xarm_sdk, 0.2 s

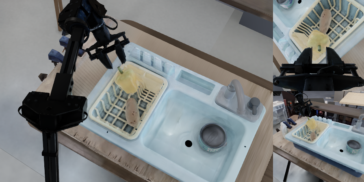R 376 82 148, -16 -57 -81, -69 65 -32, 29. Camera 14 -178 840, 40 22 -89, 49 -87 0
arm.set_servo_cartesian([376.0, 82.1, 147.7, -158.3, -29.5, -144.6])
arm.set_gripper_position(440)

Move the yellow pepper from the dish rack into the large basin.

arm.set_servo_cartesian([372.8, 74.1, 134.9, -158.7, -28.2, -144.3])
arm.set_gripper_position(444)
